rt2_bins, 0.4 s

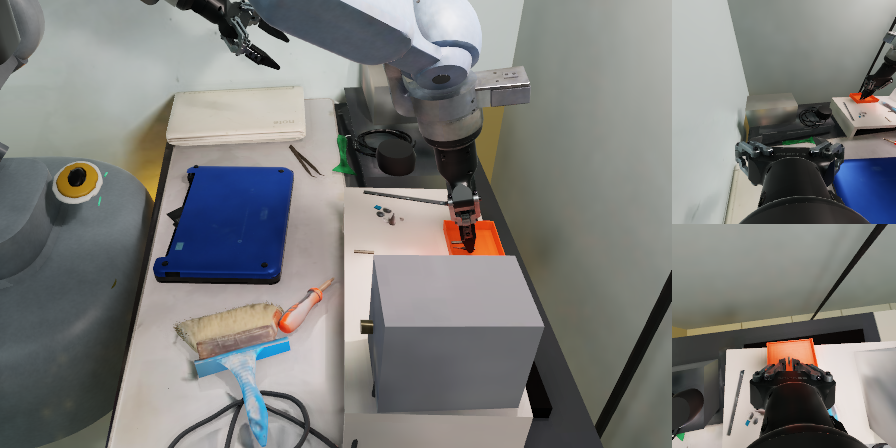R 657 -205 81, 24 -3 -97, -13 -99 0, 13. L 422 204 167, 80 -13 -58, -16 -99 0, 103. Camera 434 -839 656, 5 77 -64, 100 -7 0

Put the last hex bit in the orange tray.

0 126 129 147 128 128 128 223 128 128 128 128 128 128 0
